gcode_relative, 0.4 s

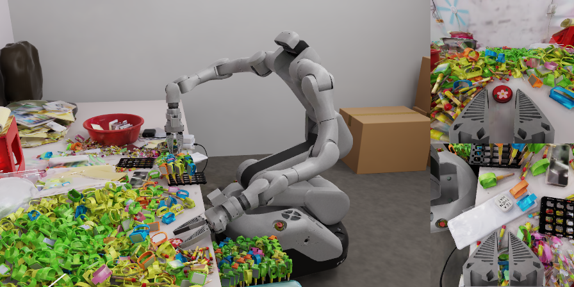R 470 -326 27, 4 22 -98, 99 -16 0, 30. L 657 456 24, 93 1 -38, 1 -100 0, 77. Camera 972 1692 839, -32 -88 -34, -94 34 0

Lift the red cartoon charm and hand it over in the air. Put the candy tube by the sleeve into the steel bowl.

T1 G91 G1 X0.8 Y0.9 Z-7.0 A-0.1 B0.2 C-0.3 S26.1
T2 G91 G1 X6.1 Y0.5 Z-6.3 A0.0 B0.0 C0.0 S73.6
